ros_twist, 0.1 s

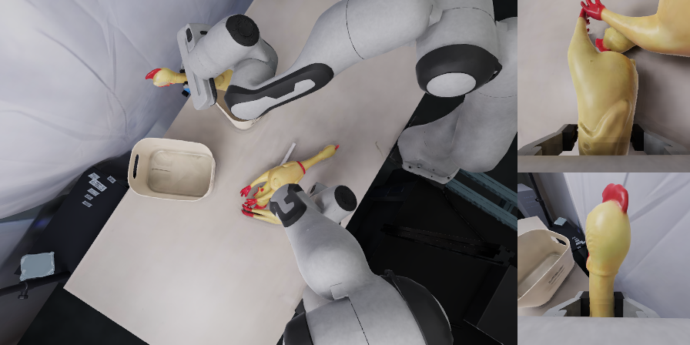R 704 -21 258, 48 35 -80, 72 -68 14, 24. L 212 130 47, 12 36 -92, 15 -93 -35, 58. Camera 363 153 1092, 4 -8 -100, -84 -54 1

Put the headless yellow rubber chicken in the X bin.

right_twist: {linear: {x: 0.046, y: -0.042, z: -0.102}, angular: {x: -0.02, y: -0.04, z: 0.08}}
right_gripper: {position: 0.000}
left_twist: {linear: {x: 0.000, y: 0.000, z: 0.000}, angular: {x: 0.00, y: 0.00, z: 0.00}}
left_gripper: {position: 0.017}
